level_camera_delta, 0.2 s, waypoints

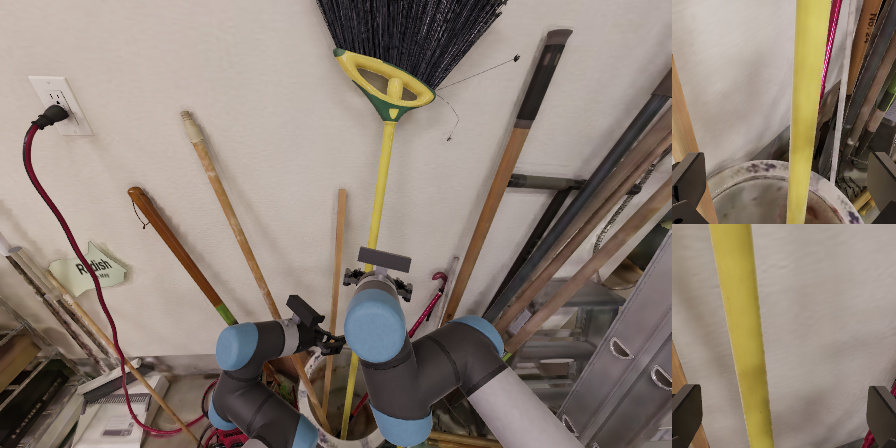R 116 426 414, 20 54 82, 96 3 -26, 85. L 15 607 396, 66 56 51, 67 -13 -73, 85. Camera 1287, 2 56 83, 100 -4 0

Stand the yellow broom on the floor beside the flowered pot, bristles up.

R484484529517494492500 L539506521511502487500
